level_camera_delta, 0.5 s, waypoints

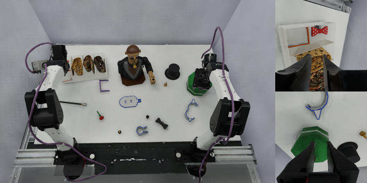R 355 843 518, 7 93 37, -98 -2 22, 25. L -416 812 628, -59 65 47, -14 -66 74, 21. Camera 962, 2 87 50, 100 -3 0

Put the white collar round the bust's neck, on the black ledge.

R469549437486518502494 L500500501500500500501
